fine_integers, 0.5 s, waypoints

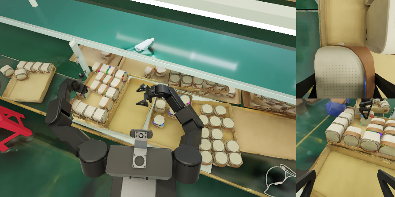R 441 61 308, -7 88 -47, 100 8 -1, 99. L 555 510 177, 29 -9 -95, -29 -96 0, 71. Camera -130 -40 1279, 50 3 -86, 6 -100 0
44101,6077,30770,-14875,-16006,-8928,9888,55528,50963,17694,30253,-4413,4766,7146

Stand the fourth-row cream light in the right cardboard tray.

44097,6076,30782,-14856,-15996,-8929,9975,55581,50935,19878,30344,-4251,4816,3083
